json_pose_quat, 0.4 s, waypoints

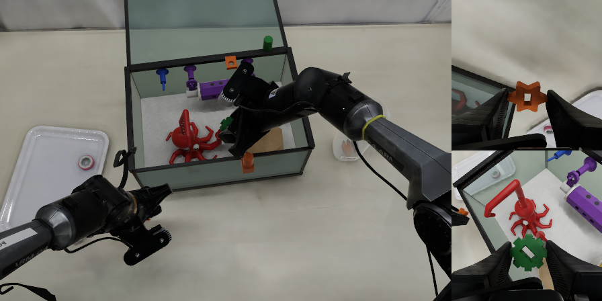R 351 -4 169, 14 59 -80, 87 -46 -18, 41. L 215 178 83, 21 -2 -98, -44 89 -11, 47. Camera 3 4 852, 40 1 -92, -2 -100 -1
{"right": {"position": [0.351, -0.004, 0.169], "rotation": [0.233, -0.825, -0.466, -0.218], "gripper": 0.041}, "left": {"position": [0.215, 0.178, 0.083], "rotation": [0.102, -0.230, 0.967, -0.034], "gripper": 0.047}}

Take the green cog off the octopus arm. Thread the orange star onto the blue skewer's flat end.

{"right": {"position": [0.281, 0.015, 0.170], "rotation": [0.115, -0.708, -0.654, -0.240], "gripper": 0.000}, "left": {"position": [0.174, 0.150, 0.178], "rotation": [0.195, -0.202, 0.940, -0.192], "gripper": 0.002}}
